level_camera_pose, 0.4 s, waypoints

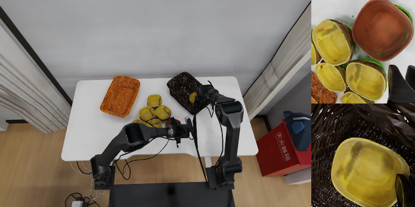R 260 1072 617, -4 98 17, -24 15 -96, 4. L 90 1037 423, -15 91 39, 25 42 -87, 15. Camera 1152, -1 87 50, 100 1 0
R565768404496598517476515404004 L523759356485591539525542413015

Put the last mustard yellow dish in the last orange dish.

R561749399490598519509520402000 L502748355483592536530539413025
